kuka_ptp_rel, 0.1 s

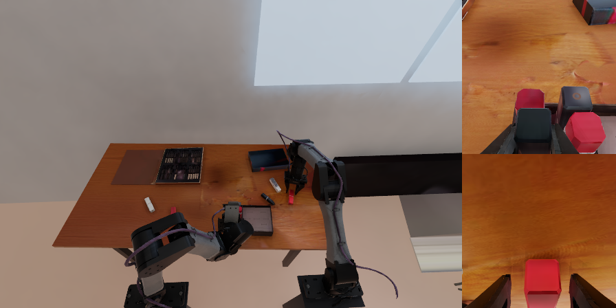R joints 3 147 124 -90 -8 18, 395 -265 20, -39 11 -91, -28 -96 0, 37. L joints -65 104 37 26 -53 -36, 277 33 77, 91 -8 -40, -8 -100 2, 20. Camera -116 54 884, 66 -3 -75, -5 -100 0

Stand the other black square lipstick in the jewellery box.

R: GRIP(37.3)
L: PTP_REL {A1 0.01, A2 0.08, A3 0.04, A4 0.02, A5 0.01, A6 0.00}
L: GRIP(0.0)
